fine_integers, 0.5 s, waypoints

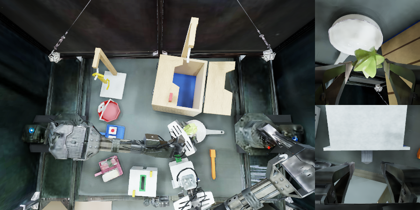R -244 -122 103, 16 3 -99, 26 -96 1, 42. L 19 -141 101, 33 -47 -82, 84 55 2, 49. Camera -1 1 881, 17 2 -98, 0 -100 -2
-24375,-12152,10275,-30906,-4157,-2525,4166,1853,-14066,10104,12267,22549,-3621,4909

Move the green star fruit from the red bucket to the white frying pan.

-24353,-12169,10255,-30911,-4146,-2521,4222,1032,-16822,7869,14607,21261,-4691,4413
